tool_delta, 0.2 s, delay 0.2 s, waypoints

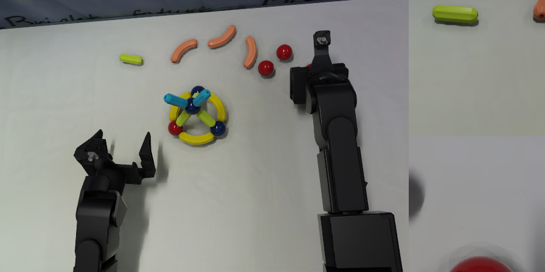R 141 737 314, -3 77 64, 100 0 4, 58. L -250 687 173, 7 38 92, 100 1 -8, 99. Camera 752, -12 96 24, 99 12 0

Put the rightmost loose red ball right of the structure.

R501501500499501500501 L499498500
